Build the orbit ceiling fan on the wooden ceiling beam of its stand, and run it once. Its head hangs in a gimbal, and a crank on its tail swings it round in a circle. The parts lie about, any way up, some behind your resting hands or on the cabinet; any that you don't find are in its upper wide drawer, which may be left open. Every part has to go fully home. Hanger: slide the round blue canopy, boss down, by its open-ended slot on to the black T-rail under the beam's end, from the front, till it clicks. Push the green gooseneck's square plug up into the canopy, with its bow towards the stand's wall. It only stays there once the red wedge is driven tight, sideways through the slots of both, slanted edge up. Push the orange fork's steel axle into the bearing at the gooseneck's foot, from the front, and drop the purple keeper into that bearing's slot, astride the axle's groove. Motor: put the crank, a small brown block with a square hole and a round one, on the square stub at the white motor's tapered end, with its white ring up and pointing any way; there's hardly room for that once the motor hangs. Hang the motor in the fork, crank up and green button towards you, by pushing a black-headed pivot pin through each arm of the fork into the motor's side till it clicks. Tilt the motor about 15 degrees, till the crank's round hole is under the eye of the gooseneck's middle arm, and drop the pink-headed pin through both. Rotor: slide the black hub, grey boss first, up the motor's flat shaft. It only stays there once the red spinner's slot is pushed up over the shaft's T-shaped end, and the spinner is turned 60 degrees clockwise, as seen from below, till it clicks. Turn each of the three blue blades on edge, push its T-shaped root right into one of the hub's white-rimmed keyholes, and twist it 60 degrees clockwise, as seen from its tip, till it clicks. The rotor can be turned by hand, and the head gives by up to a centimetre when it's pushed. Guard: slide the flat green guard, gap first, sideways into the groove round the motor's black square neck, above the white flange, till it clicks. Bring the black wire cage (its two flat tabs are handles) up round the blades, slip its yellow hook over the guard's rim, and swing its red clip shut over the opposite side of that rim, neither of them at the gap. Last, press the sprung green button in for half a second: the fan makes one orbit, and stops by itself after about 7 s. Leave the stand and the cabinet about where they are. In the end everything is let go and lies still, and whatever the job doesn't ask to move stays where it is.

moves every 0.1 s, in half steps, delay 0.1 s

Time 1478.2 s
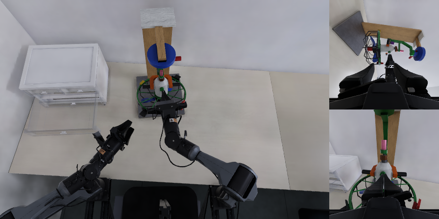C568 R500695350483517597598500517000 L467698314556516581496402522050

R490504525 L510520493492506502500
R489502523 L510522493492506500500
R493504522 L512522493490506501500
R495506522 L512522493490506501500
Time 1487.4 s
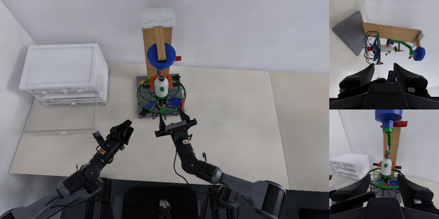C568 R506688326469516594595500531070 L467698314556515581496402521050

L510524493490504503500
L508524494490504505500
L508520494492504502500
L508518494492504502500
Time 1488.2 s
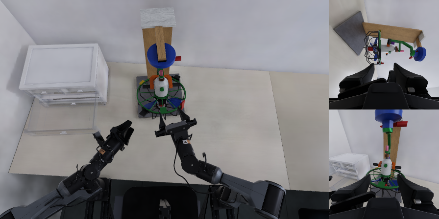C568 R506688326469516594595500531070 L467699314556516581496403522050

L508520496492504502500
L508520494492506502500
L508520494492506502500
L510522493492506502500
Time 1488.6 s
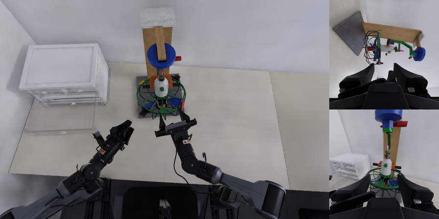C568 R506688326469516594595500531070 L467698314556516582496402522050

L511522491490506503500
L512522493490506501500
L510522493492506502500
L512520493492506500500
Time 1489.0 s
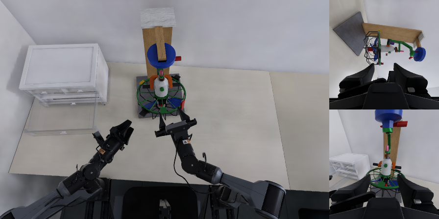C568 R506688326469516594595500531070 L467698314556516581496402522050

L511522491490506501500
L509524491490506503500
L510524493490504503500
L510524493490506503500
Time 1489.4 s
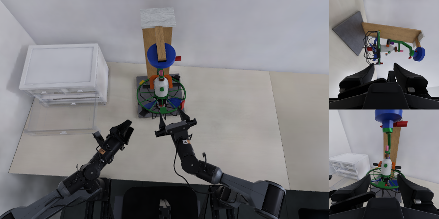C568 R506688326469516594595500531070 L467698314556515581496402521050

L510522493492506502500
L512520493492506500500
L512522493490506503500
L510522493490504503500
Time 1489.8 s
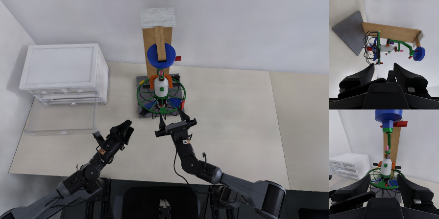C568 R506688326469516594595500531070 L467698314556515581496402521050

L509522491490506503500
L510520493492504500500
L510518493492506500500
L510518493492506500500
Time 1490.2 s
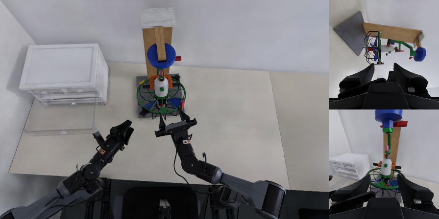C568 R506688326469516594595500531070 L467699314556516581496403522050

L510520493492506500500
L512522493492506502500
L511522491490506503500
L509524491490506503500
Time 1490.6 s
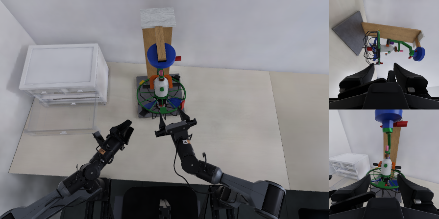C568 R506688326469516594595500531070 L467698314556515581496402521050

L510522493490504503500
L512522493492506500500
L510520493492506502500
L508520494492504500500
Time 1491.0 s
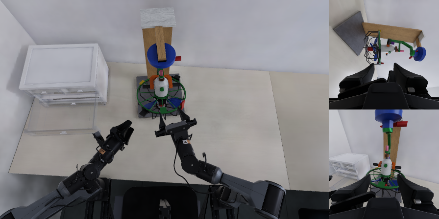C568 R506688326469516594595500531070 L467698314556515581495402522050

L510522493492504502500
L510522493490504503500
L508522494492504502500
L508520496492504502500
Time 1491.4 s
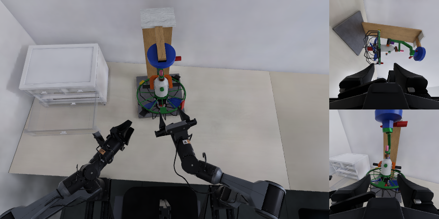C568 R506688326469516594595500531070 L467699314556516581496403522050

L508518496492504502500
L508520496492504500500
L510518493492504500500
L510518493492504500500
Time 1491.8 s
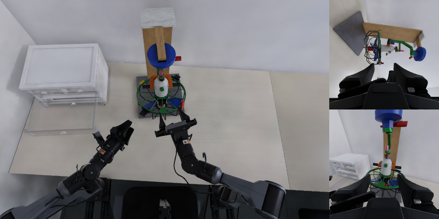C568 R506688326469516594595500531070 L467699314556516581496403522050

L508518496492504502500
L508518496492504502500
L508518496494504502500
L510518493492506500500
